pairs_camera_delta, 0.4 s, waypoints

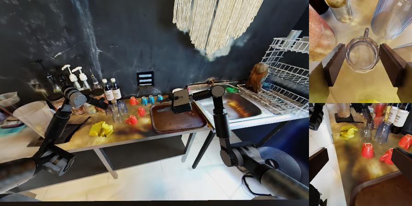R 34 16 596, -89 24 38, 17 -61 78, 73. L -354 36 779, 24 33 92, 91 26 -33, 40. Base. Head 0 38. Camera 595, 0 -79 -61

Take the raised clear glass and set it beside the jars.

R: position x=-1 y=+0 z=-1 rotation rx=+0.0 ry=-0.1 rz=+0.1 grip=+1 | L: position x=+0 y=+15 z=+11 rotation rx=-0.1 ry=-0.1 rz=-0.2 grip=-40 | base forward=+0 left=+0 turn_left=+0.0 | head pan=+0.0 tilt=-0.1
